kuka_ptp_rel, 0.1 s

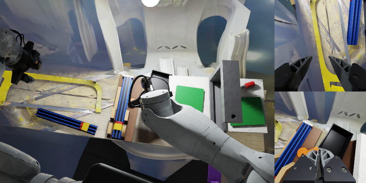R joints -56 -78 4 -76 76 32 -42, 350 84 45, 37 24 -90, 58 -82 2, 0. L joints 95 -45 -95 -70 41 -16 -72, 287 487 74, 5 -10 -99, -100 -7 -4, 49. Camera 88 22 992, 27 10 -96, 35 -94 0

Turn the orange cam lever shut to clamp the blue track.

R: PTP_REL {A1 0.12, A2 -0.26, A3 0.01, A4 0.30, A5 0.02, A6 0.05, A7 0.14}
L: PTP_REL {A1 -0.13, A2 1.02, A3 1.10, A4 0.57, A5 -1.41, A6 0.81, A7 0.55}
L: GRIP(49.7)
